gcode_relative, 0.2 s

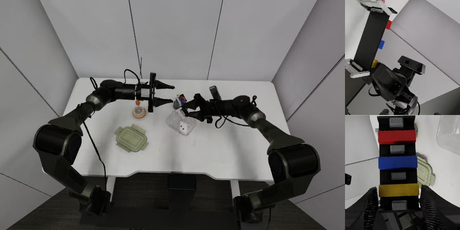R 320 -55 236, 27 82 -51, -23 -46 -86, 43. L 325 17 326, 13 -97 -19, 60 -8 80, 42. Camera -162 -14 910, 56 3 -83, 5 -100 0

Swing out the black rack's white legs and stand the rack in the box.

T1 G91 G1 X1.5 Y-0.5 Z-15.8 A-5.4 B-4.2 C4.5 S30.5
T2 G91 G1 X0.0 Y0.0 Z0.0 A0.0 B0.0 C0.0 S40.2
